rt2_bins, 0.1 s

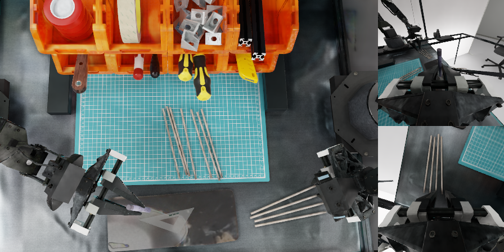R -167 -320 36, -12 32 -94, 94 34 0, 24. L -196 72 144, -44 -88 -18, -89 45 0, 7. Camera -167 8 791, 19 -5 -98, -3 -100 5

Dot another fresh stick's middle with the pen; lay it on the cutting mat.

0 128 128 128 128 128 127 153 128 128 128 128 128 128 255
